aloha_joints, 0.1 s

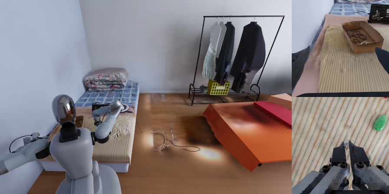R joints 42 58 -97 85 146 -26 39, 606 -157 41, 34 4 -94, 9 -100 -1, 7. L joints -25 28 83 -134 -72 -8 -5, 424 342 248, 93 -23 -28, -24 -97 -2, 92. Camera -924 -256 1275, 82 -29 -49, -33 -94 0
[-0.437, 0.492, 1.447, -2.338, -1.264, -0.138, -0.086, 0.99, 0.737, 1.010, -1.691, 1.484, 2.553, -0.448, 0.685, 0.08]

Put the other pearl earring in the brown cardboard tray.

[-0.437, 0.492, 1.447, -2.338, -1.264, -0.138, -0.086, 1.00, 0.739, 1.012, -1.689, 1.485, 2.555, -0.449, 0.687, 0.00]
